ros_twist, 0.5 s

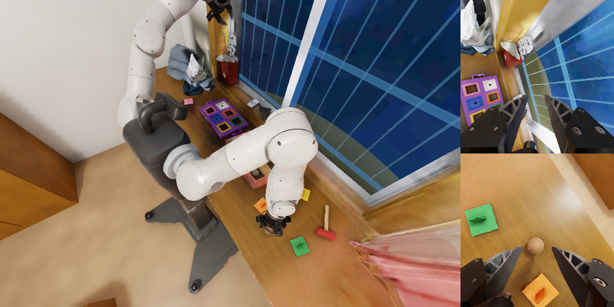R 145 -445 68, -15 -15 -98, -69 72 0, 59. L 628 303 601, 69 0 -72, 66 -42 63, 32. Camera -110 -435 913, 41 40 -82, 70 -71 0

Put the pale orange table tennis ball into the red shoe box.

right_twist: {linear: {x: 0.001, y: -0.001, z: -0.049}, angular: {x: 0.00, y: 0.00, z: 0.00}}
right_gripper: {position: 0.059}
left_twist: {linear: {x: 0.000, y: 0.000, z: 0.000}, angular: {x: 0.00, y: 0.00, z: 0.00}}
left_gripper: {position: 0.031}
